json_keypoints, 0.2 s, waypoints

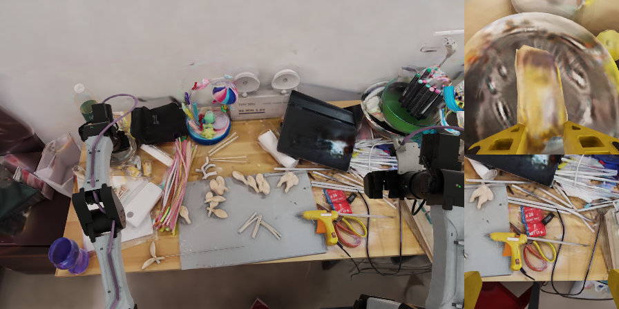R 281 -357 309, 46 0 -89, 1 -100 1, 94. L 592 415 43, 38 12 -92, 32 -95 0, 25. Camera -49 50 1061, 50 -3 -87, -6 -100 0
{"right": {"points": [225.5, -356.0, 415.3, 280.2, -299.4, 308.2, 280.9, -413.7, 309.1]}, "left": {"points": [546.4, 400.0, 153.0, 599.0, 393.3, 43.0, 584.8, 436.0, 42.9]}}

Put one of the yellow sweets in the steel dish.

{"left": {"points": [547.0, 401.0, 139.5, 596.0, 395.9, 28.3, 583.4, 433.8, 28.2]}}
